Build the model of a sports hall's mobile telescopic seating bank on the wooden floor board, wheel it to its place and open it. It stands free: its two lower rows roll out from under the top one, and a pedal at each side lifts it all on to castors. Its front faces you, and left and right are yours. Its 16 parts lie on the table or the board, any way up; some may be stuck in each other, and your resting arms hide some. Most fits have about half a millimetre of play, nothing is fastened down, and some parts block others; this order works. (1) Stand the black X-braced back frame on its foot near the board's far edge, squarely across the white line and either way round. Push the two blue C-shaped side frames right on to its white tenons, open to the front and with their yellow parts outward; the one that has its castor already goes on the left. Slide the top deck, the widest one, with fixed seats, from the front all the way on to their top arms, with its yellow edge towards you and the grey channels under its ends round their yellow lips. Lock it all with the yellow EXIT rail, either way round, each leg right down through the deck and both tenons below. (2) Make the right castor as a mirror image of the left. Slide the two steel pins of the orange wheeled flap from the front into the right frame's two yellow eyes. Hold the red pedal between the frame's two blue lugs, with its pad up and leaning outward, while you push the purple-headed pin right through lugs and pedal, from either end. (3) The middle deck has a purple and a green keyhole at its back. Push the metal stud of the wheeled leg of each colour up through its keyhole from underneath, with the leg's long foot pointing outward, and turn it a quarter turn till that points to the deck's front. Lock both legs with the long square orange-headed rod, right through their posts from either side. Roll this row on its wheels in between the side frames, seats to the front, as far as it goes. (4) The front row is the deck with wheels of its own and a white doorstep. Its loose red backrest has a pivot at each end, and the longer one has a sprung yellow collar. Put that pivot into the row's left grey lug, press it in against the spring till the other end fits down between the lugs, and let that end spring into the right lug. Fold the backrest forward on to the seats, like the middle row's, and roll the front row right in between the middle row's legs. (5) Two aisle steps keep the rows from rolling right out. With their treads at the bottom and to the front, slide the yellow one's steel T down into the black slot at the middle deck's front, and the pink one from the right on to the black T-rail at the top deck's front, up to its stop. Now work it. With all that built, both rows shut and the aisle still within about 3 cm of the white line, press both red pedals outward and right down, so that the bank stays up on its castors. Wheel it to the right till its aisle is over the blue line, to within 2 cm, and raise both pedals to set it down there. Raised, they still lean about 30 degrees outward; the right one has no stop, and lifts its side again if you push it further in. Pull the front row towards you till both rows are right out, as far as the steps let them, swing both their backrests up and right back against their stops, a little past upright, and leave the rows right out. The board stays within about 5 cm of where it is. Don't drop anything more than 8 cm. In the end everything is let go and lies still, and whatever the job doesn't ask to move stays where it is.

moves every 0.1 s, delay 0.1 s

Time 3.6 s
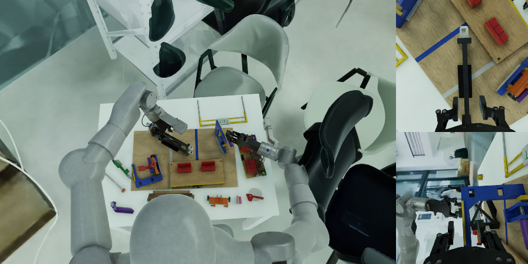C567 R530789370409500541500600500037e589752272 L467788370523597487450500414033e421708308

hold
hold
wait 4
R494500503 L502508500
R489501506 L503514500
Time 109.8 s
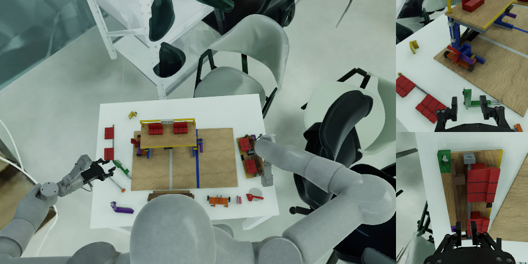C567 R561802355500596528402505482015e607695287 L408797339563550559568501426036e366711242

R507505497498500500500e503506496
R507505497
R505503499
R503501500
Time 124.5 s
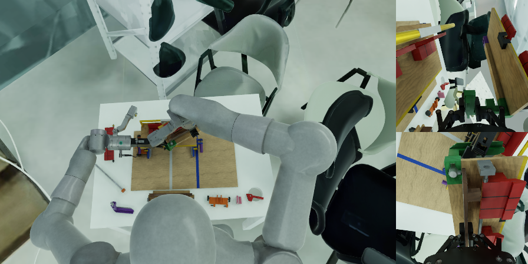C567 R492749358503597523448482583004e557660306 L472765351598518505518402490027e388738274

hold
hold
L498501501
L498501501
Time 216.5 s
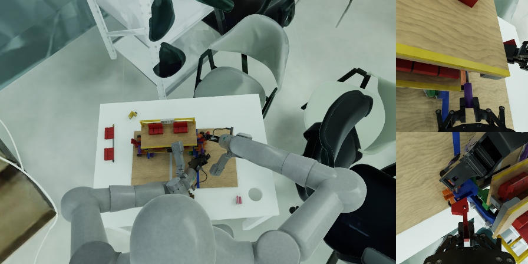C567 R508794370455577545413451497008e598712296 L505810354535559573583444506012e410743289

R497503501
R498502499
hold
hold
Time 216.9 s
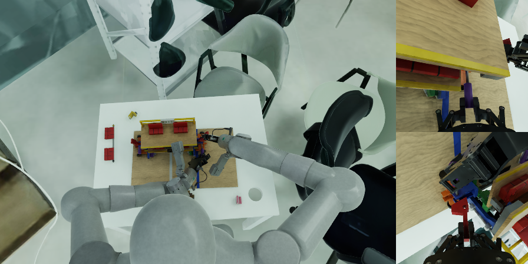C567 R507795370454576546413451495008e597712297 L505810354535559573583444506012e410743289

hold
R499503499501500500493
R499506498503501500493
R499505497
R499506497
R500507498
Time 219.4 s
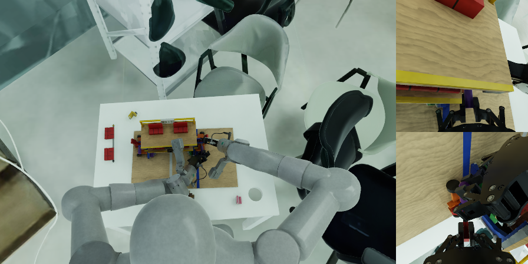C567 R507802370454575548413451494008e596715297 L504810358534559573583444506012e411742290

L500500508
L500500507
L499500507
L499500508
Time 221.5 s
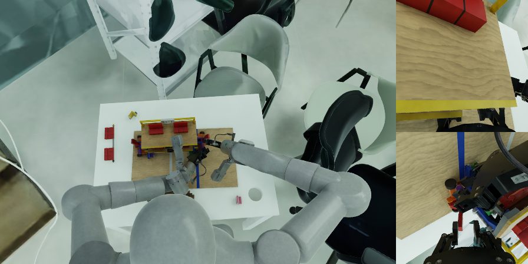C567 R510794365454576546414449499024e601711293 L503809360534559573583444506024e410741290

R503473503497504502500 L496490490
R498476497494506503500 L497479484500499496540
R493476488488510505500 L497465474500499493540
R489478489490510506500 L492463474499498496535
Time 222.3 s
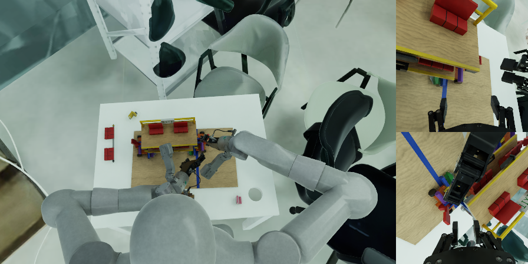C567 R505779357454581536423443529024e603707292 L497790344533559574580441511070e398736286

R490499486492506504500 L480479489498498505500
R488499482491507504500 L478472487497498506500
R493499489495504502500e499507499 L488482493499499503500
R492500489495504503500e499508499 L484486497500503504500
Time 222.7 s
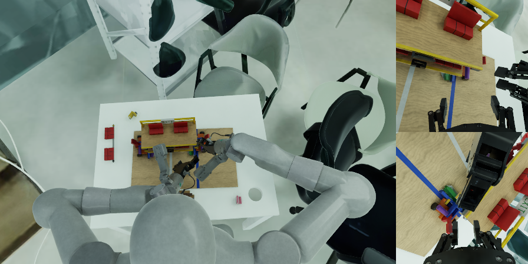C567 R501779352453582531428443541024e602708293 L490782340527564572583447516070e393731286

R489501484491507505500 L472488496499506507500
R488500481490507504500 L469484498499507507500
R486499480490508505500 L468490503500510507500
R483499476488510506500 L465495507501514507500
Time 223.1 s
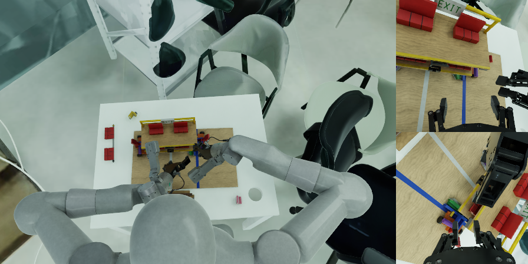C567 R496779344450583525438446556024e601711293 L479777338529568567590456506070e383722280

R489500483492506504500 L475499506500508505500
R488500483492506504500 L476501506500509505500
R484499478488510506500 L474504507500515506500
R480499472486511507500 L461506512501515508500
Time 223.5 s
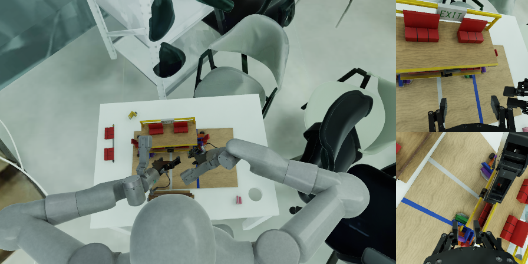C567 R491779336447583518449452572024e600714293 L468778340535571561592463489070e374714270

R481500472486511507500 L463505511501516508500
R481500472486511507500 L463505511500515507500
R481500472485510507500 L463505512500515507500
R481501472485510507500 L463505511500516507500
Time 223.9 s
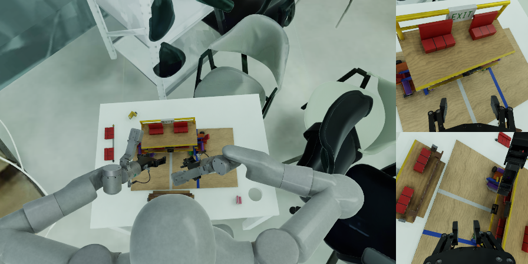C567 R483778324441580510467465587024e599719293 L455781343542575552590473466070e369708261

R482501473486511507500 L464505511500516507500e496497489
R482505473486511507500 L464505511500515508500e498499493
R483510473485511507500e495529489 L465505510500515507500
R487522478486510506500e495531485 L467505509500515506500
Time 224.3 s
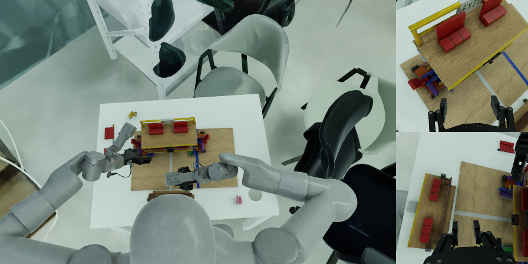C567 R476780314435576505485481597024e597727290 L441783346546579541581482444070e368706258

R490531482487509506500 L468505509500513506500
R495527488490507504500 L478503507500509505500
R498528494492505503500 L483502506500508504500
R499533499494504503500 L482503505500510504500
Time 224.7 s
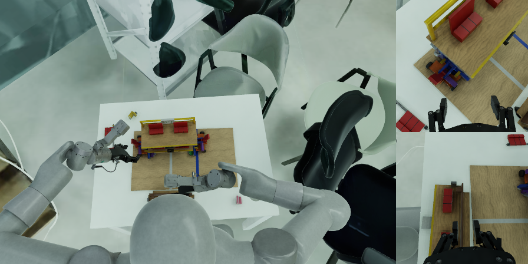C567 R474789309431572501494493600024e596735286 L431784348545582534573488433070e368704259

R502539499493505502500 L479503506500510504500
R502527499495504501500 L487502505500507503500
R501512499 L482503506500509504500
L474505507499515506500
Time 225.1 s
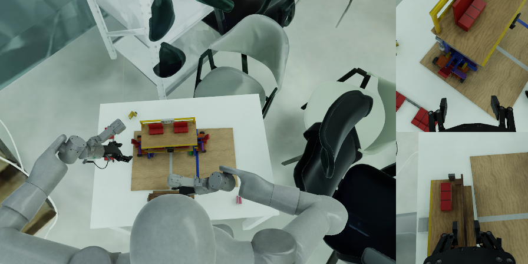C567 R474800309429571500500500600024e595739283 L424786350545585528564491423070e369703261

L467508510500516507500
L468509511500516507500
L468515509499515508500
L470518510500515508500e512508521
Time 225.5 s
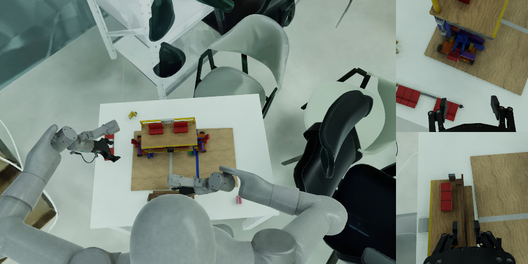C567 R473801309429570500500500600024e595739283 L411789352542589517545496411070e372703268

L481513506500510505500e508508514
L484517505499508504500
L481522505499510505500
L480525504499510506500
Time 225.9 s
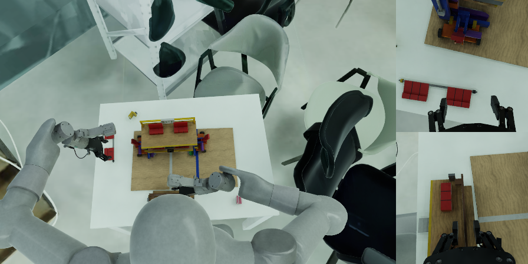C567 R474801309429570500500500600024e595739283 L402796355536593511529500404070e375705275

L489515502499505503500
L492512501499504502500
L491513502499505503500
L491515502499505503500
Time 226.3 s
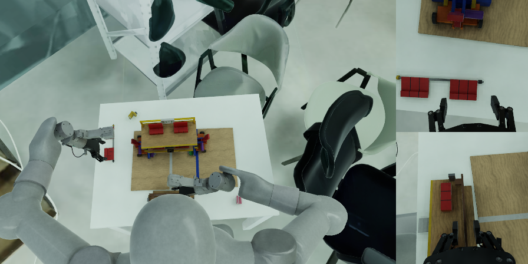C567 R474801309429570500500500600024e595739283 L396803356532595507520500402070e379708280

L494512502499504502500
L494510500499503502500
L496508500500503502500
L496507500500503502500
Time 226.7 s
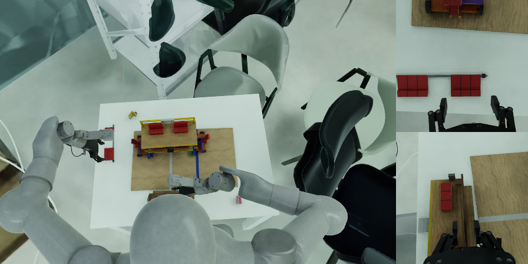C567 R474801309429570500500500600024e595739283 L393807357530595505515500401070e382710283

L496506501
L496506501499502501500
L496506500e507500508
L499504500
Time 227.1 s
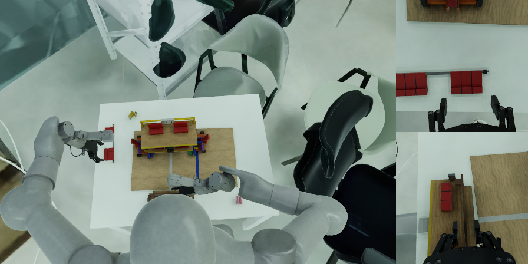C567 R474801309429570500500500600024e595739283 L392810357529596503512500401070e384711285

L498501501
hold
hold
hold
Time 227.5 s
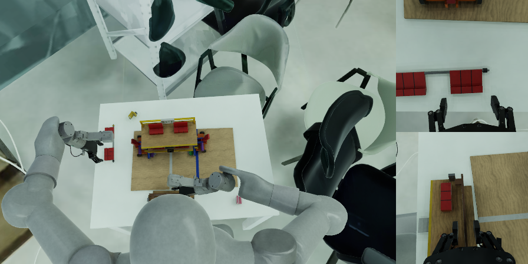C567 R474801309429570500500500600024e595740283 L391810357528596503512500401070e385711286

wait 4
R497506500 L503506501500501501500
R493510499 L505510501
R492511498 L505512500
R493508498500499500500 L502509500
R494507499 L502508500
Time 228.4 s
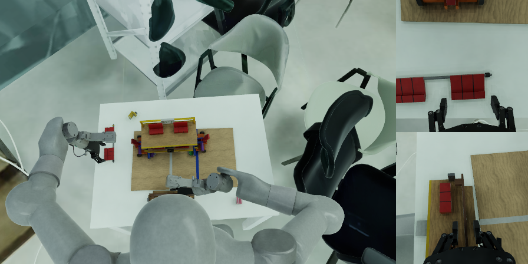C567 R471804309429571500500500600024e593741283 L393813358527596503511500401070e386713287

R494506500 L502507500
R495504500 L502506500
R495504499 L502506500
R494505499 L502507500
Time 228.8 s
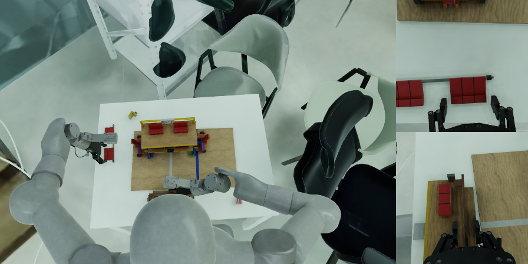C567 R470806309429571500500500600024e591743284 L393816358527596503511500401070e387714288

R494505499 L502507500
R497503500500499500475 L501504500501500500460
R499501500500499500475 L501501500501500500460
R499500500501500500486 L500500499500500501460
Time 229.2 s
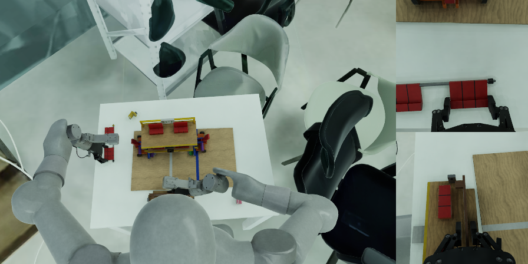C567 R469808309429571499499501600004e590743284 L394817358527596504511501401058e388715288

L499500500500500501460
L499500500500500500460
L499500500500500500460
hold
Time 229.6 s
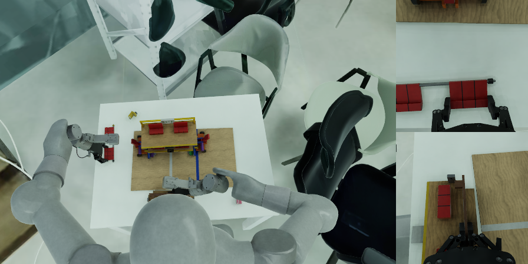C567 R469808309429571500499500600004e590743284 L394817358527596504511501401058e387714288

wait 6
R500489504 L500490499
R500478507 L501480498
R500480523500499501497 L502474492500501500490
R501491535500498501497 L505474484500503500490
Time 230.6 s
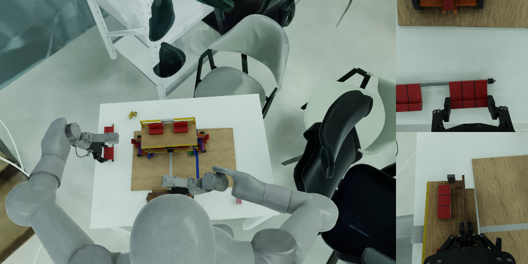C567 R468803311429571498498501600004e589742286 L395811356527596503510500401058e384711285

R501496540 L506477482501503500490
R500495539501499500497 L506477482501503500490
R500496537501498500497 L507478482501503500490
R500496535 L506480483500503500490
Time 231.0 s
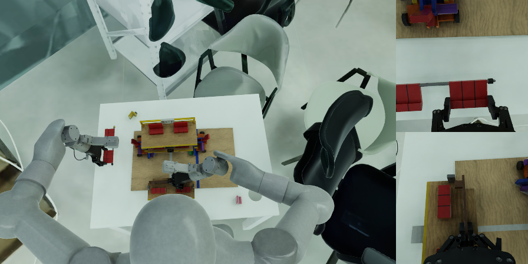C567 R468802324429571496496501600004e586740291 L398804350526596502506500400058e378704279

R500497524 L504486488
R499499517501499500497 L503488491
R500501513 L503489490501501500490
R500502512 L502490491
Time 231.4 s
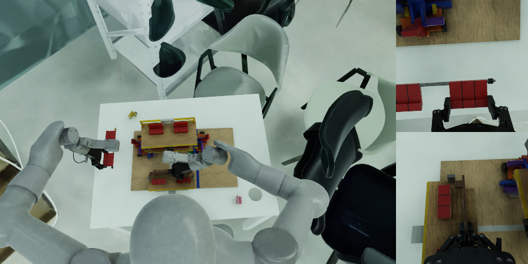C567 R468802332430571496494500600004e583739295 L400798345526596501503500400058e374701273

R500502510 L502491492500501500490
R500501508 L501493494
R500501507500499501497 L501494495
R500501507 L500495495500501500490e498492497
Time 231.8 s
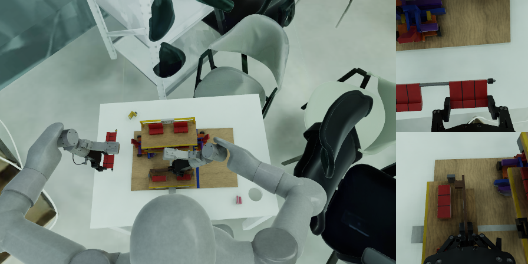C567 R468804335429571496494500600004e581739296 L402795342527596501502500400058e373699270

R500501508 L501494495e499491497
R500500507 L501494496
R500499505 L501496498
R500499503 L499498499
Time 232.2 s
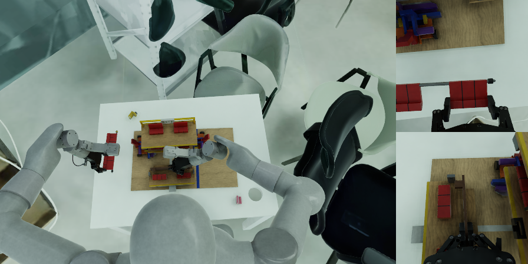C567 R468805337429571495493500600004e580739297 L403793340527596500500500400058e372697269

R500498502
R500498501
R500498501
R500498502
R500499502
R500499502
R500498501
R500498501
R500498501
R500498501
R500499501
R501499502
R501499502
R500499502
R500498502
R500498501
R501498501
R501499501
R501499502
R501499502
R501499502
R501499502
R501499502
R501499502
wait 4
R500502500
R500506501
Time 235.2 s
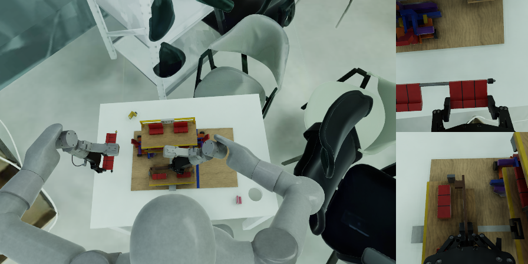C567 R468804338429570495493500600004e580739297 L402792340527596500501500400058e372697269

R500507500500500499497
R499505498
R498502497
R499501498
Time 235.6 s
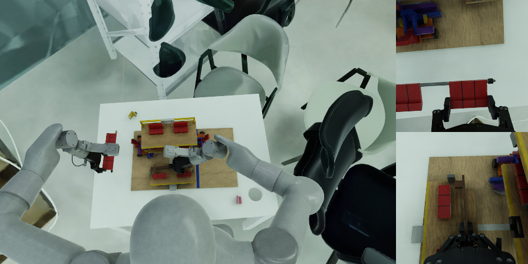C567 R468806338430571496493500600004e580739297 L402792340527596500501500400058e372697268

R499501498
R499501498
R499501498
R499501498
R499501498
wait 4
R500500500500500500516 L501485500
R500500500500500500516 L501470500
R500500500500500500513 L502462502
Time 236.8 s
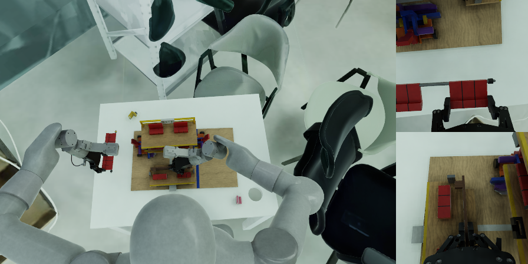C567 R468806338430571495493500600016e580739297 L402787339526596500501500400058e371695267

L501476502
R507494501 L505476501501501499490
R513487501 L508470498
R519484503 L511463500
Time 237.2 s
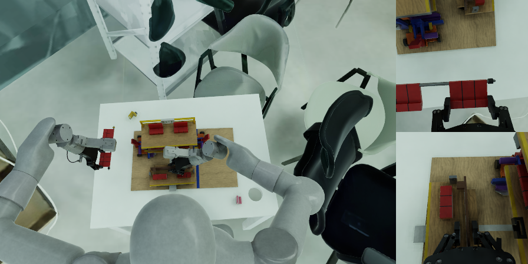C567 R470804338429571495493500600019e582737297 L404776339527596500500500400058e371692265

R525485500502497497536 L522474499
R531487496504494495536 L532484499501502500490e504486505
R532487496505493494525 L536489497e506486508
R533489495505492494507 L535495497
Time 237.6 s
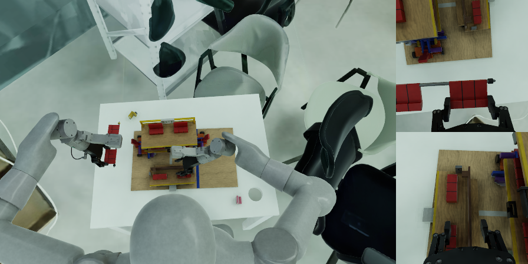C567 R480798336434574493485497599054e589732295 L415768339527596501499501400058e371688266

R533490494505492494500 L537501497501502500490
R534491494506492494500 L538504496
R522494497504495496500 L524503497
R522496497503495496500 L524503497
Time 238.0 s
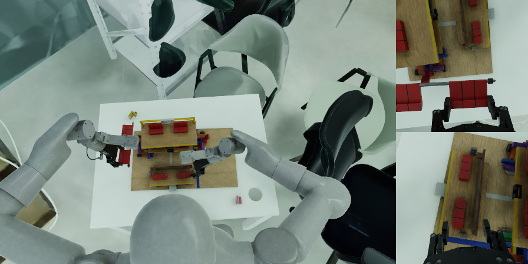C567 R490795334439579491475492596054e595726294 L426769338527596501498502400058e374687269

R527498493504493494500 L532504497500501499490
R533498493506492493500 L539505496e512494518
R522498496504495496500 L524504497e509494512
R522500496503496496500 L523503497500502501490
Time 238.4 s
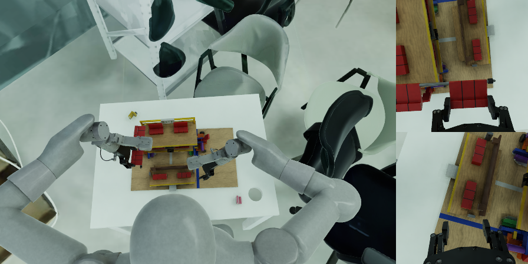C567 R501794331446584491465488593054e600721290 L439770337528596501497502400058e377686275

R528502494504493495500 L531504497
R533503493505492494500 L539505495500503500490
R522502496503496496500 L524504496
R521502495503495496500 L524503496
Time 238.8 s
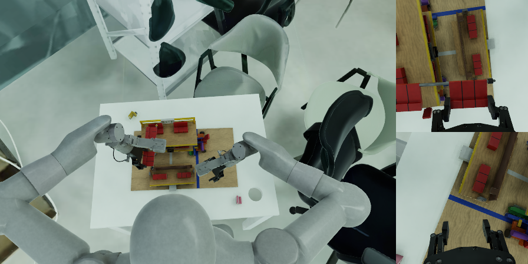C567 R510795329452587491456485588054e604718287 L449772337527596501496502400058e381685280

R527503493505492494500 L532504497
R533503492505492493500 L539505495500502499490
R522502495503496496500 L525504496e509508512
R522502495503496496500 L524503496
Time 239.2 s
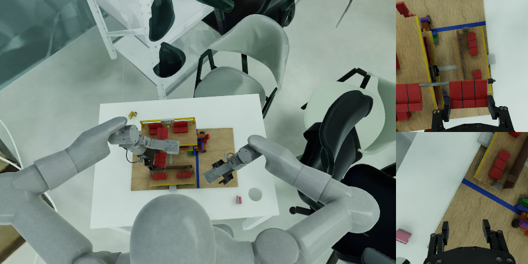C567 R519796326459591492446483583054e607715283 L460773336528596502495503400058e386686287

R527503493504493495500 L532504496500502500490
R533504492505492494500 L539505496
R522502495503495496500 L525503497
R522502494503495496500 L524503497
